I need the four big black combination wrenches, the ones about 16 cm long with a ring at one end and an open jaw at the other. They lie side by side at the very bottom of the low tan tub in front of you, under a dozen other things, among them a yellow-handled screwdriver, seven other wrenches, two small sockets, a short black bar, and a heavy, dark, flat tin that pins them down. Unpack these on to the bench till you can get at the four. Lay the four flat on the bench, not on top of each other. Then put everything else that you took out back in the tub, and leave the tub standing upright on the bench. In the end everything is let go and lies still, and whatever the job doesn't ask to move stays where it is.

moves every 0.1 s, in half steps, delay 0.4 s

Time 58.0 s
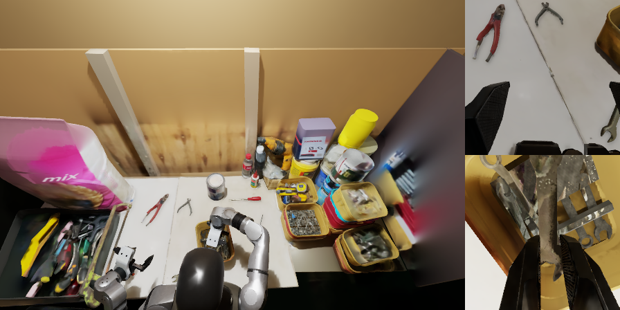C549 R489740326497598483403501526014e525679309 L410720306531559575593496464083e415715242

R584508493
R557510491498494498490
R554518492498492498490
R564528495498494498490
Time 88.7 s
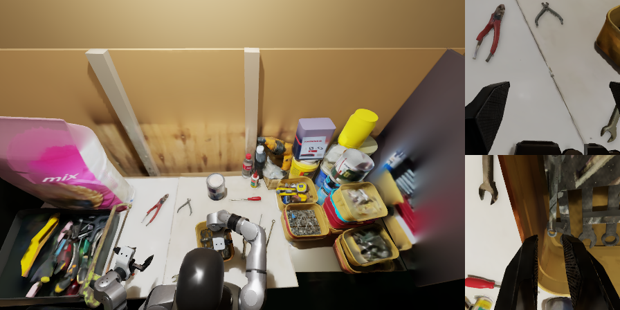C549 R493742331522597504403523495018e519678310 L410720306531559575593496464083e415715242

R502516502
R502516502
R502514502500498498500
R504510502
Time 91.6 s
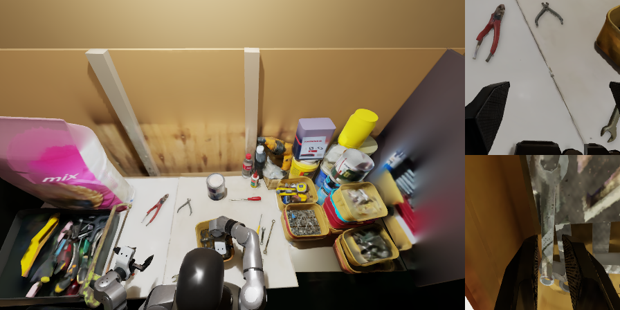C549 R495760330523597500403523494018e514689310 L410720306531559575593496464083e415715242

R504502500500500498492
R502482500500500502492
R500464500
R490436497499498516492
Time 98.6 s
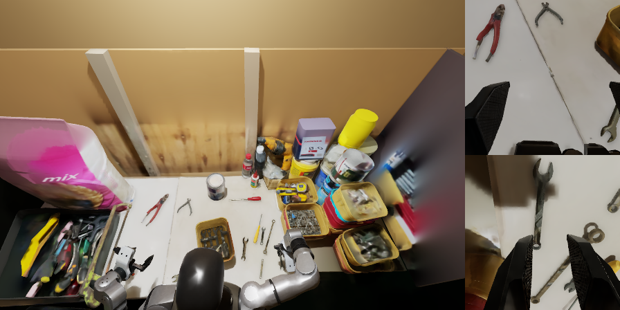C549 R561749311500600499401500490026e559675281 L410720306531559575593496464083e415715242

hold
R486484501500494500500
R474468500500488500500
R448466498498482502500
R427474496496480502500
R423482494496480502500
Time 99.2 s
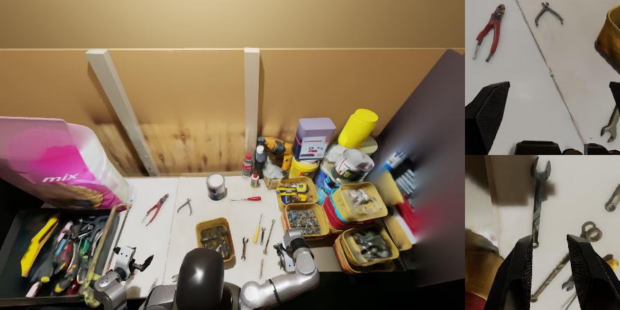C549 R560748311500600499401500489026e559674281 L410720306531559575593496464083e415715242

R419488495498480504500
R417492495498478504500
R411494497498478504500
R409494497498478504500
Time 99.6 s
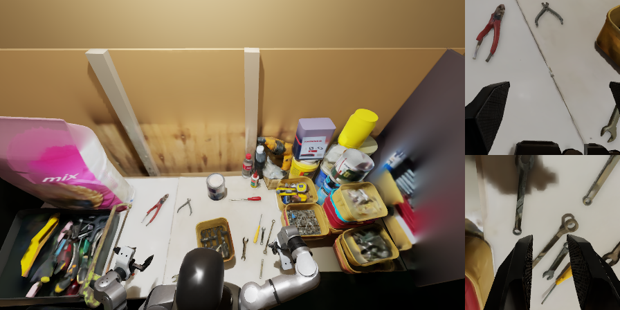C549 R550742312501600499403500477026e558672281 L410720306531559575593496464083e415715242

R411496495496480504500
R415500493496480504500
R415500493496482504500
R415500493496482504500
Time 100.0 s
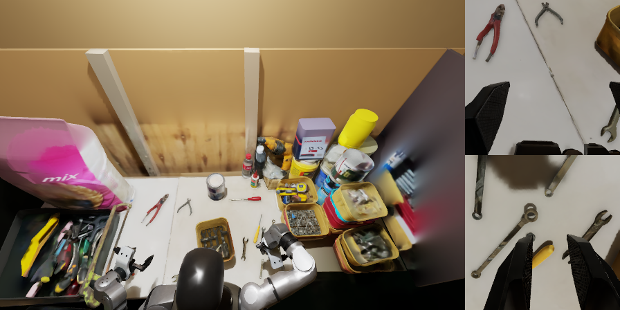C549 R538741312500600499406500466026e556672285 L410720306531559575593496464083e415715242

R417500495496482504500
R417500495498480502500
R417500497498480502500
R417498497498482504500
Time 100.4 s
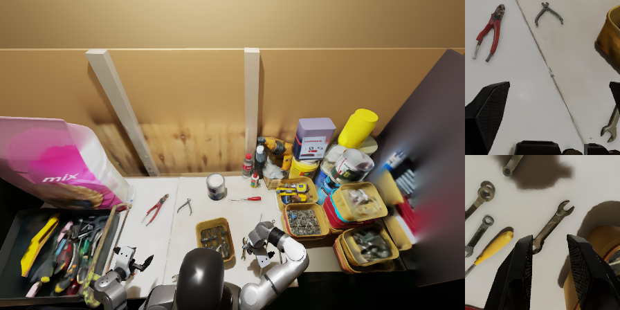C549 R523741312499600498411498454026e551672293 L410720306531559575593496464083e415715242

R417500497498482504500
R416500503500484504500
R416500503500482504500
R422502504500484504500
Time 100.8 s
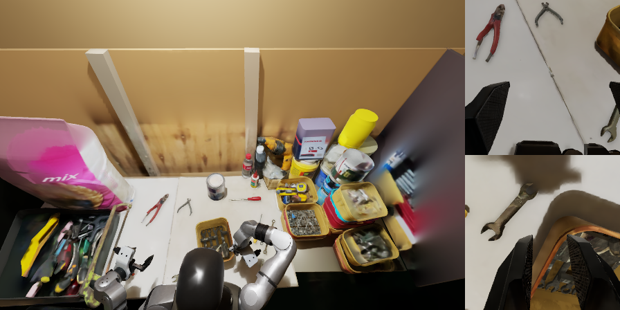C549 R509742311498600496419496441026e542672301 L410720306531559575593496464083e415715242

R432504504500486504500
R442504503500488502500
R452500502500492502500
R466498503500494502500
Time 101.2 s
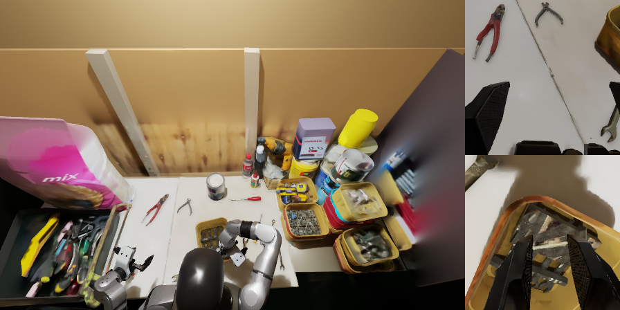C549 R494743311497600495428494431026e531674307 L410720306531559575593496464083e415715242

R474502502498496502500
R476506502500494502500
R478508502
R484506501500496502500
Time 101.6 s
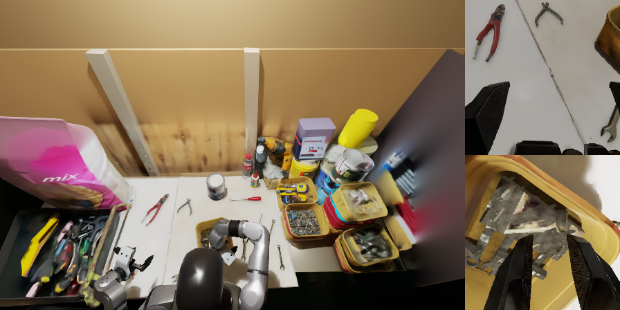C549 R485744311497600495433494426026e521676310 L410720306531559575593496464083e415715242

R486506501
R486506501500496502500
R486506501
R486506501500496502500
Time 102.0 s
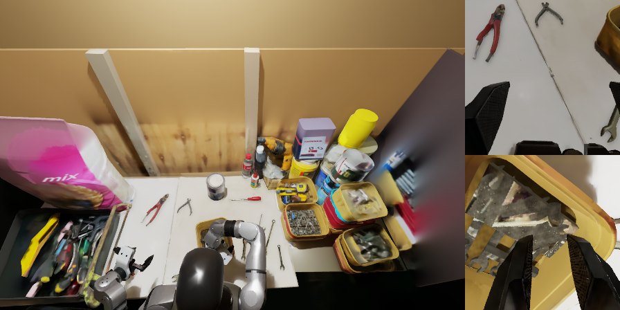C549 R481746310497600494436493424026e518677310 L410720306531559575593496464083e415715242

R490502501
R492500501
R496498500
R496498498
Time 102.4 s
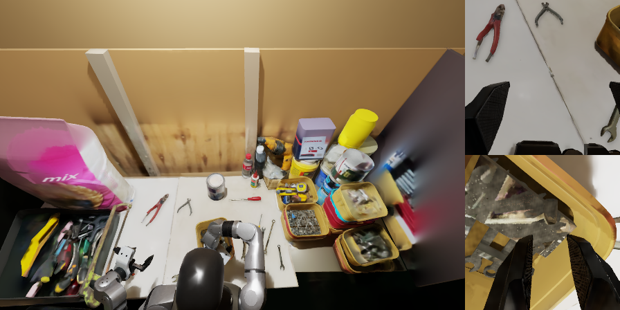C549 R479747311497600494437493422026e516678310 L410720306531559575593496464083e415715242

R496498498
R496498498
hold
hold
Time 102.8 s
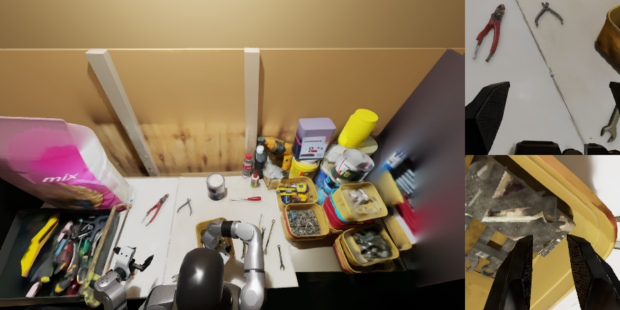C549 R478747311496600494438493422026e515679310 L410720306531559575593496464083e415715242

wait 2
R502512496487498493500
R505524494475496486500
R512542495479498486500
R520552502489502487500
R516546501497502492500
R512536503
R510524505
R508520503
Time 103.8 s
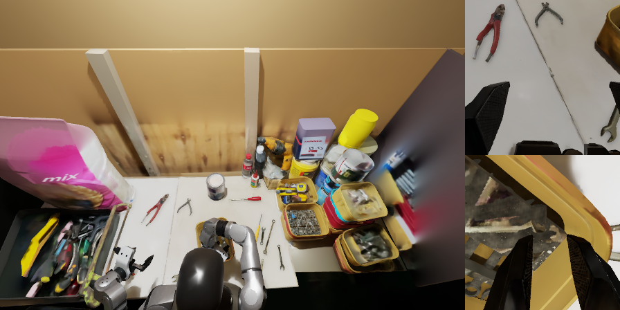C549 R478752308501598482439486422026e509683310 L410720306531559575593496464083e415715242

R506512504
R506508504
R506506504500500498480
R506506504500500498480
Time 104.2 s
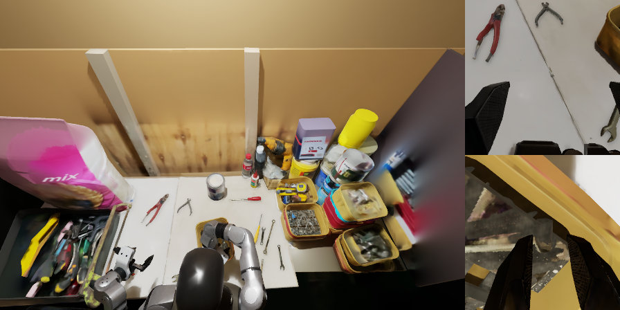C549 R479757308503598481439486422026e508687310 L410720306531559575593496464083e415715242

R508504501500500498490
R508504501502500498493
R506504500502500498493
R506504504502500498493
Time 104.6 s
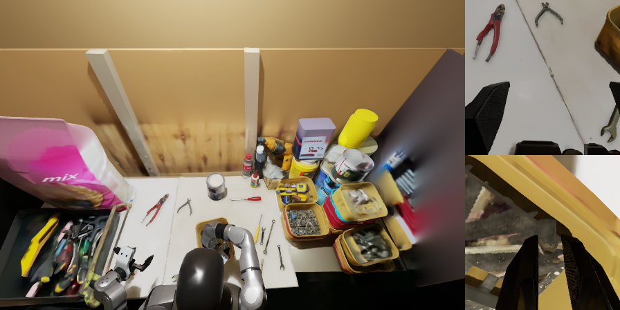C549 R478758308503598481439486422014e508688309 L410720306531559575593496464083e415715242

R506484504
R506466504502500496490
R504436502505500494490
R498418498509500491490
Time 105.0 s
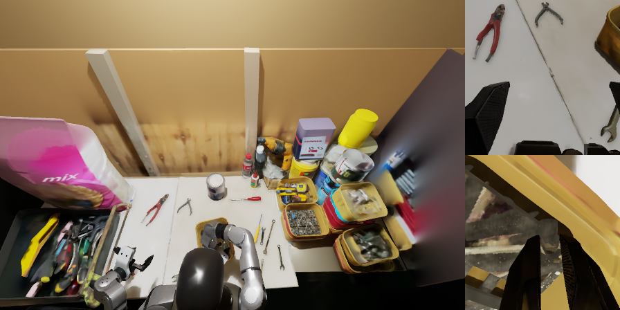C549 R479758308502598481439486422014e509687310 L410720306531559575593496464083e415715242

R500416494511500489490
R497424490509500491490
R499454490504502496490
R497480490
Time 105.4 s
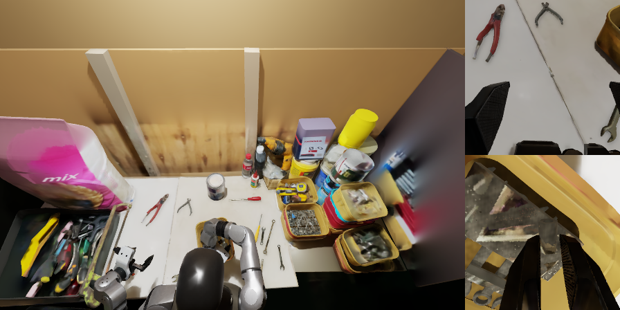C549 R480751311507599486438493422014e509682310 L410720306531559575593496464083e415715242

R497494492
R496494496
R496494498
R496494498
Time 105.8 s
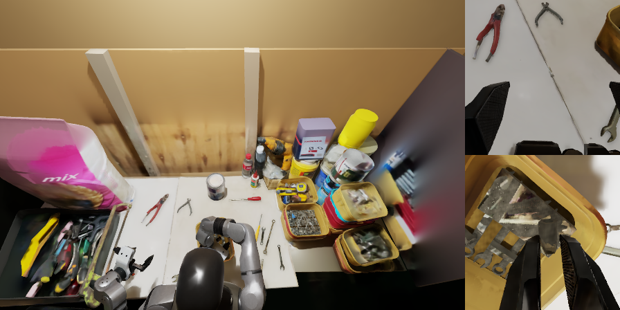C549 R481740310513599492438502421014e508672308 L410720306531559575593496464083e415715242

R496494498
R496496498
hold
hold
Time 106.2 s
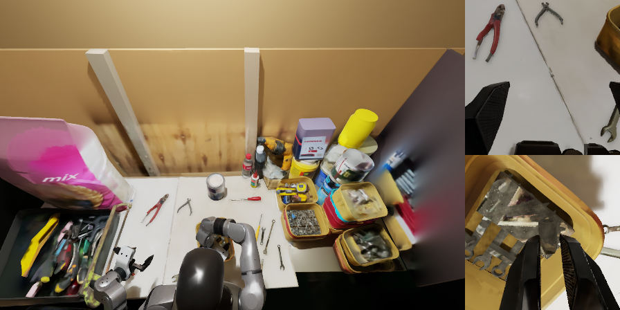C549 R481740310512599492438501422014e508672308 L410720306531559575593496464083e415715242

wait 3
R517500489502512502490
R536502477504524502490
R555506459506532504490
R560512451506536504490
R562518447506538504490
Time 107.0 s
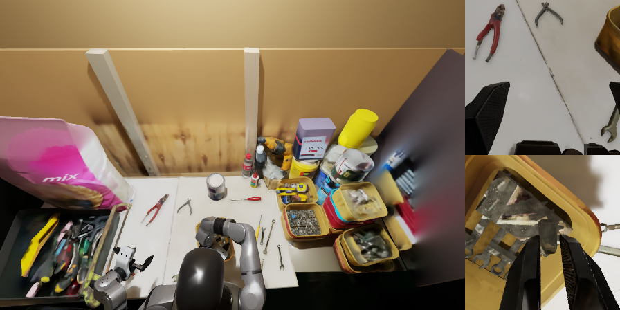C549 R481739309511599492436501423014e511671308 L410720306531559575593496464083e415715242

R560524447506538502490
R558534449506538502490
R556540453506536504490
R543554464506536504490
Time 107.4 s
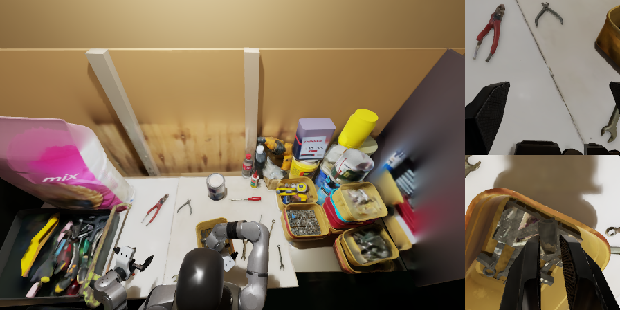C549 R490740305506600495422502437014e522668308 L410720306531559575593496464083e415715242

R532564473508536503490
R517576487506522504490
R510580495504510502490
R504556500
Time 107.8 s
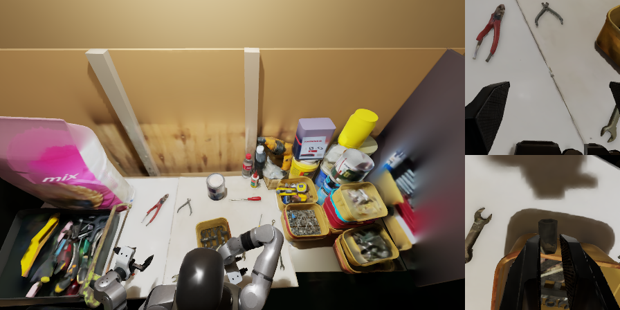C549 R499745297503600497409502459014e533671306 L410720306531559575593496464083e415715242

R504542502
R504538498
R502532494
R502520494
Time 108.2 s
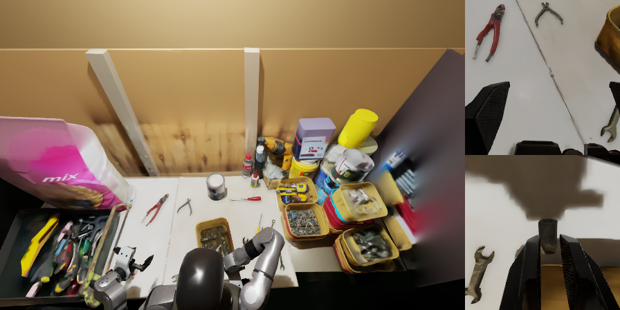C549 R502759294502600499404501473014e535682307 L410720306531559575593496464083e415715242

R501508492
R503506490
R503504490498496500514
R503504490498496500512
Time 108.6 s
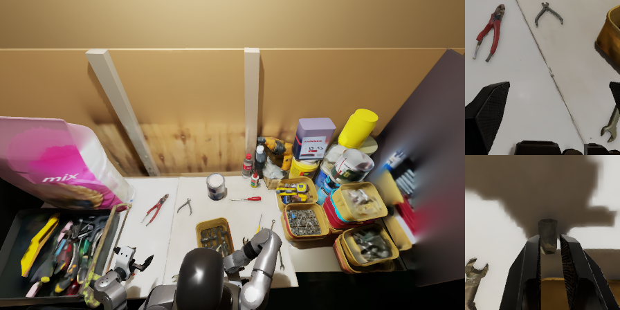C549 R502763295502600500404502473014e534685307 L410720306531559575593496464083e415715242

R503504490498496500508
R501502490
R499502492
R500500494
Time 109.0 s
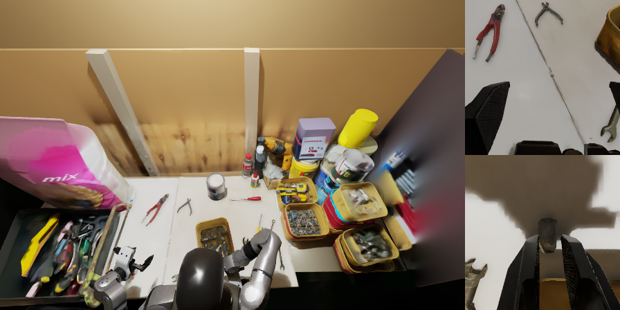C549 R502764295502600501404502473020e534686307 L410720306531559575593496464083e415715242

R500474498
R500448498500502500500
R500440498496518500500
R497448492490532503500
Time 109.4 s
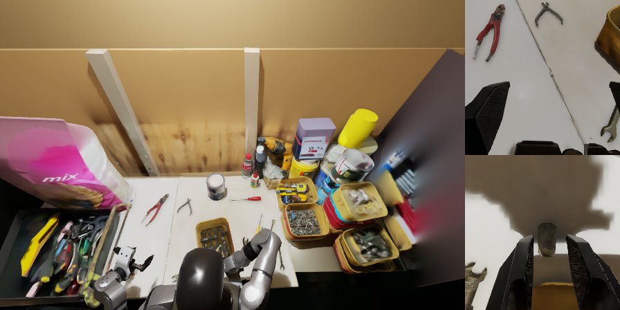C549 R503764294502600500404502471024e534685307 L410720306531559575593496464083e415715242

R498454494488542505500
R496454496488544505500
R494454498488542505540
R494454498488542505540
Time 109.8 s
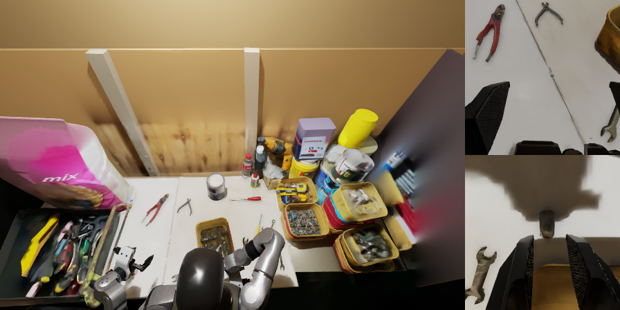C549 R503757295501600500403501477024e536681306 L410720306531559575593496464083e415715242

R492456505488544505533
R489458511488544503515
R491474511492528503505
R493486509498514502500
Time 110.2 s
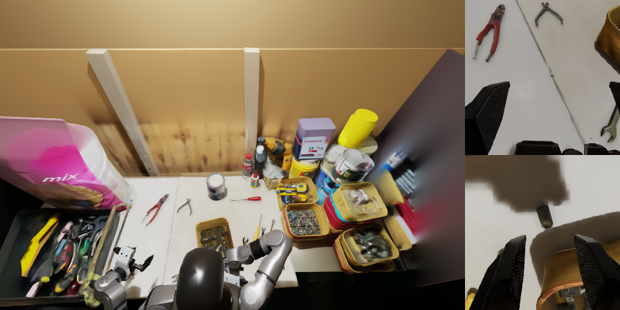C549 R503749294498600493400498503046e541676303 L410720306531559575593496464083e415715242

R497494508
R496496506
R496496504
R496496504
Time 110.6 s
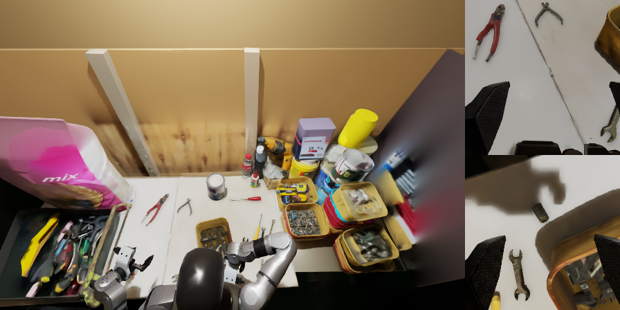C549 R502743294494599488403497523070e544673300 L410720306531559575593496464083e415715242

R498498504
hold
hold
hold
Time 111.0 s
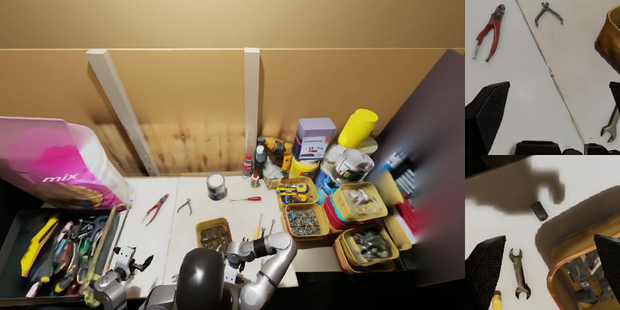C549 R502743295494599489403497525070e544673300 L410720306531559575593496464083e415715242

R493494513496516500500
R488486525492530503500
R483488536490542503500
R481492538490544503500
R479496540490546503500
R481498540488546505500
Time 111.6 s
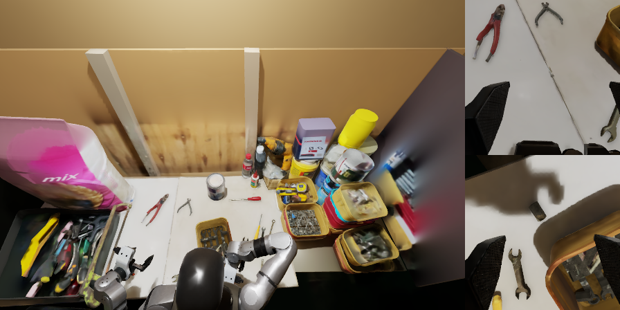C549 R501742296492599487405497532070e544673300 L410720306531559575593496464083e415715242

R481498542490546505500
R479498542490544505500
R477500542490544505500
R477500542490546505500
